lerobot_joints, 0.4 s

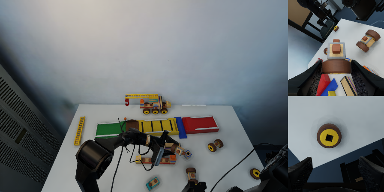R joints -57 88 -45 -7 44 63, 140 -536 73, 3 -18 -98, 90 -42 10, 81. L joints -31 100 -49 87 -59 3, 215 -57 164, -10 -93 -35, -60 33 -73, 51. Camera -112 80 872, 70 2 -72, 1 -100 -1
{"right_j1.pos": -57.4, "right_j2.pos": 87.8, "right_j3.pos": -45.4, "right_j4.pos": -7.1, "right_j5.pos": 43.9, "right_j6.pos": 63.5, "right_grip.pos": 82, "left_j1.pos": -31.1, "left_j2.pos": 99.8, "left_j3.pos": -49.4, "left_j4.pos": 86.5, "left_j5.pos": -59.1, "left_j6.pos": 2.9, "left_grip.pos": 51}

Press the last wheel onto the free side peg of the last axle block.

{"right_j1.pos": -61.5, "right_j2.pos": 90.5, "right_j3.pos": -47.6, "right_j4.pos": -0.4, "right_j5.pos": 52.9, "right_j6.pos": 74.4, "right_grip.pos": 82, "left_j1.pos": -31.1, "left_j2.pos": 99.8, "left_j3.pos": -49.4, "left_j4.pos": 86.5, "left_j5.pos": -59.1, "left_j6.pos": 2.9, "left_grip.pos": 11}
